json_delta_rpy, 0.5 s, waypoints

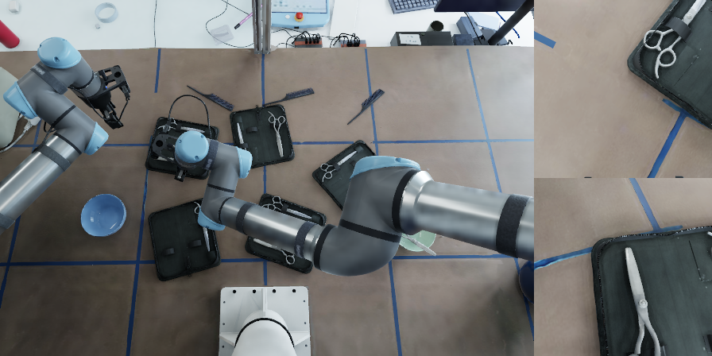R 516 256 39, 21 29 -94, 93 -35 10, 67. L 654 467 111, 0 0 -100, -90 -43 0, 72. Camera 149 1 1041, 29 -1 -96, -3 -100 1

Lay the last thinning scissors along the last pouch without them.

{"right": {"position": {"x": 1.3, "y": -3.1, "z": 19.6}, "rotation": {"roll": -0.2, "pitch": 0.1, "yaw": -0.2}}}
